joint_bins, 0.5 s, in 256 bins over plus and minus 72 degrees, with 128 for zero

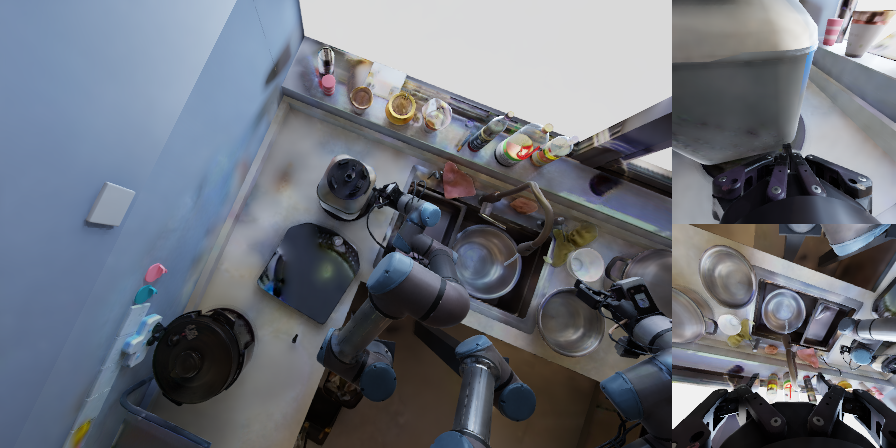R joints 44 -126 112 -96 -69 -41, 381 -278 514, 48 2 -88, 0 100 2, 87. L joints 67 -47 112 -164 -46 104, 663 269 53, 38 58 -72, 84 -55 0, 0. Camera 349 385 1358, 12 2 -99, 13 -99 -1

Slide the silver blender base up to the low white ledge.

128 128 128 128 128 128 255 130 125 123 138 128 125 1
